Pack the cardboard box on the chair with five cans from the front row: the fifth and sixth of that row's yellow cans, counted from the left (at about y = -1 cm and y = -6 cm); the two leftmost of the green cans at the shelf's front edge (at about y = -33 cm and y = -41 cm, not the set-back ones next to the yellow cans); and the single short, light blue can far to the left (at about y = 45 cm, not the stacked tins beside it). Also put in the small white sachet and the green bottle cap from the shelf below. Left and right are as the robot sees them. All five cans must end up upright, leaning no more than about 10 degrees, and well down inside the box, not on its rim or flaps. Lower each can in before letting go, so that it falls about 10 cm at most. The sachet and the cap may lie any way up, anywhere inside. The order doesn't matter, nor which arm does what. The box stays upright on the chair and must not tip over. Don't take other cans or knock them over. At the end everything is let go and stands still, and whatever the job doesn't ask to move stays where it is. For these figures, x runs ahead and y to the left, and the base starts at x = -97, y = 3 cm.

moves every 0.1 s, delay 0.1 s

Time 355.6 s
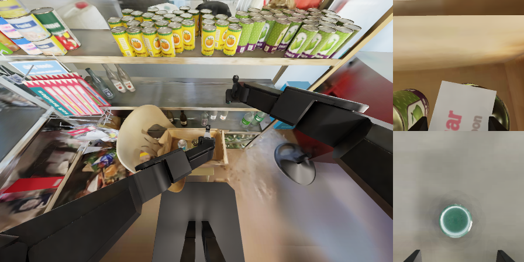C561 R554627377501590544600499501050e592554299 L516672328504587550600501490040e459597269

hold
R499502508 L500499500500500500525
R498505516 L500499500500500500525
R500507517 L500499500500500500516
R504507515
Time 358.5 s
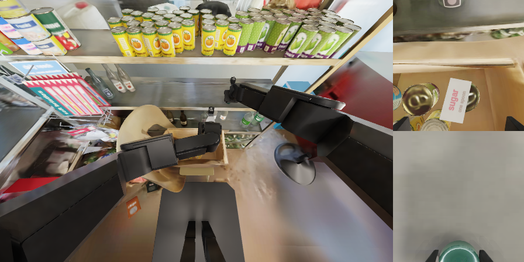C561 R553634384501590544600499501026e583555302 L517633327504587549600500491064e448587283

R500492500500500500495
R500486500500500500505
R500486501
R499483503
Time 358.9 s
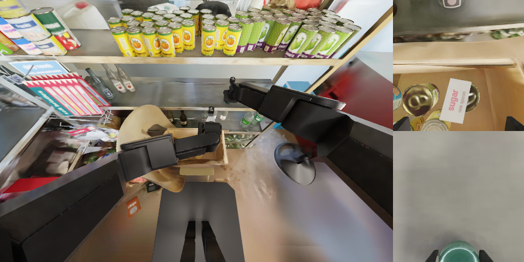C561 R551633383500590543600499501026e583555302 L517633327504587549600500491064e448587283

R506483503 Le501503495
R507484502 Le501504494
R506486503 L500503497
R504487502 L501504494
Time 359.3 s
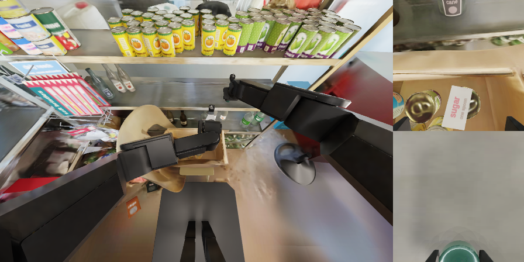C561 R551629383500590543600499502026e584553302 L516631329505586551600500491064e448587283

R505487502 L501503495
R506486502 L501502497
R507486502
R506489502
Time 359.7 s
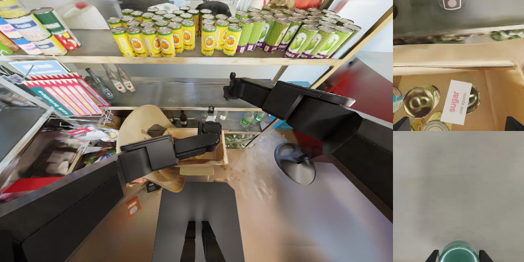C561 R551627383500590543600500502026e585552302 L516632328505587550600500491064e448588282

R505492502
R505494502
R505494502
R505494501
R505495501
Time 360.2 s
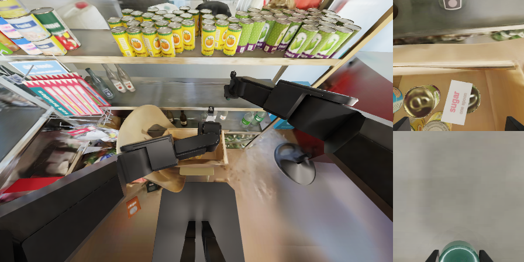C561 R551625384500590543600500502026e586551302 L516632328504587550600500491064e448588282

R504497501
R502498500
R501499500
R500499500
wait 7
R498499488 L490493499500502500500
R496499475 L480488498501503500500
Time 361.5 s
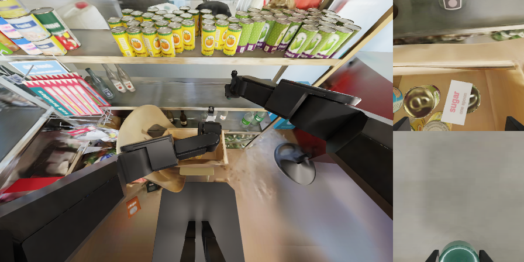C561 R552624384500590544600499501026e588551302 L516632327505587549600500491064e447588282

R490501465 L472482500503504500500
R486507458499497500500 L470483500502504501500
R483507457499496500500 L476480500503505500500
R483505459499496501500 L478477503504505499500
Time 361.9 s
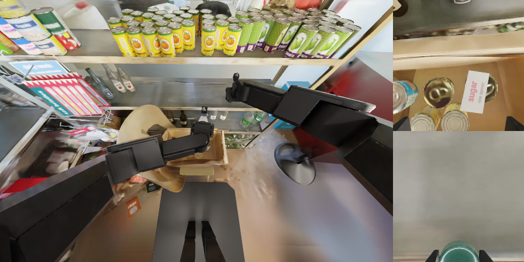C561 R551622373502589545600499498026e595553298 L507630325506587548599500487064e437586281

R482506461499496501500 L477478502504505500500
R480508461499496500500 L476479502503504500500
R475510463499495500500 L478479503503504499500e472490496
R471510466499494500500 L479479502503504499500e473491494
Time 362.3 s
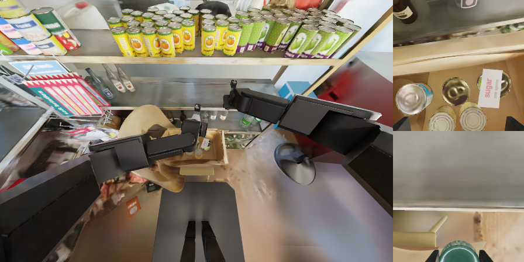C561 R545623360500589545600499501026e598556294 L499624325509586550598500481064e427583281

R469511470499494500500 L478481501503502499500
R465512473499493500500 L478485498501503500500
R460512474499493501500 L479486497501503499500
R457512473499492501500 L480485498501503499500
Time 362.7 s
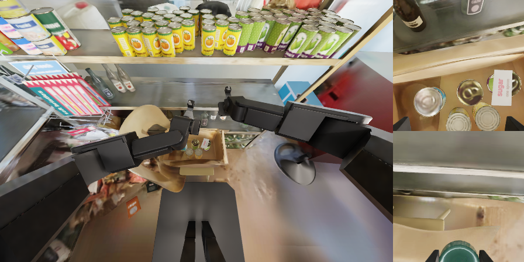C561 R538626352499589545600498505026e596559293 L491619325512585552597501477064e418580279

R460512474499493501500 L481486498
R462513474499493500500 L482487497501503499500
R461512474500493500500 L482487498501503499500
R460512474500493501500 L481488497501502500500
